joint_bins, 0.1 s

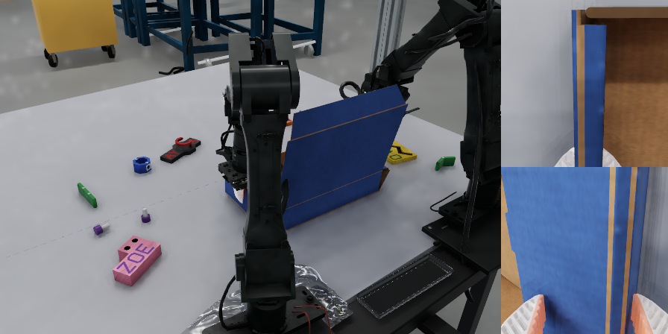R joints -5 105 57 -45 -45 -7, 296 -202 65, 3 70 -71, 0 -71 -70, 47. L joints -25 109 68 -43 -3 -27, 318 126 36, 12 0 -99, -2 -100 -1, 8. Camera -404 589 625, 71 -48 -51, -56 -83 0

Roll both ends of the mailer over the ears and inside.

134 125 129 130 138 136 134 128 128 128 128 128 128 0
